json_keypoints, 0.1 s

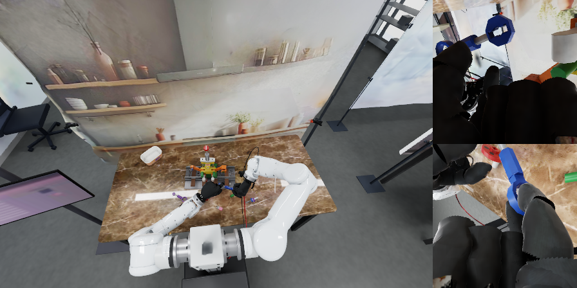R 354 -175 166, 29 24 -93, 81 -57 11, 6, tips 18 -136 200, 21 -149 182, -24 -127 100, -12 -128 91, 9 -120 81. L 380 -95 172, 21 -86 -46, 59 -26 76, 30, tips -26 125 203, -14 157 195, -28 125 101, -16 123 93, 2 118 87. Camera -116 -40 1262, 62 -4 -79, -9 -100 -2
{"right": {"points": [319.0, -203.5, 276.9, 343.0, -167.8, 164.1, 364.0, -182.6, 166.9], "thumb": [18.5, -135.6, 200.2], "index": [20.5, -149.0, 182.4], "middle": [-24.2, -126.8, 99.8], "ring": [-12.4, -128.4, 91.3], "little": [8.7, -119.9, 81.5]}, "left": {"points": [354.0, 8.5, 228.0, 394.5, -101.2, 191.4, 365.0, -88.0, 153.2], "thumb": [-25.7, 124.7, 203.1], "index": [-14.4, 156.9, 194.8], "middle": [-28.3, 125.2, 100.6], "ring": [-16.3, 122.7, 92.8], "little": [2.3, 117.8, 86.5]}}

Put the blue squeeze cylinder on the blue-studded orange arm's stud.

{"right": {"points": [319.0, -203.4, 276.8, 345.2, -169.3, 164.3, 361.4, -180.8, 166.4], "thumb": [18.3, -135.6, 200.3], "index": [20.5, -149.1, 182.5]}, "left": {"points": [354.8, -7.1, 219.9, 396.3, -116.9, 183.5, 364.5, -103.2, 143.9], "thumb": [-25.2, 125.1, 203.0], "index": [-14.1, 156.4, 194.5], "middle": [-28.3, 125.3, 100.5]}}
